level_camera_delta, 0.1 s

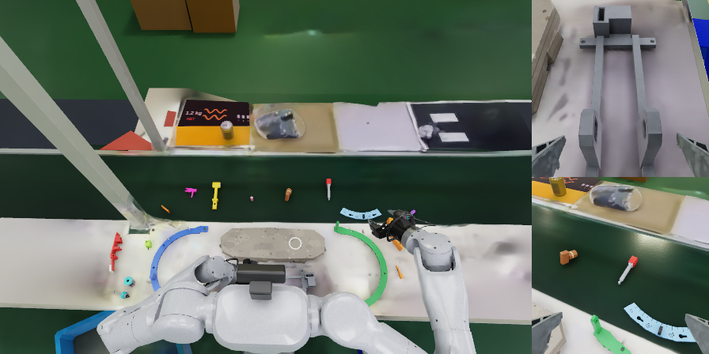R 375 1007 465, -30 59 75, 93 0 37, 82. L -41 1253 302, 70 71 3, 4 -1 -100, 76. Camera 1317, -2 85 53, 100 2 0

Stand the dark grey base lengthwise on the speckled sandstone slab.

L506504501500500500499
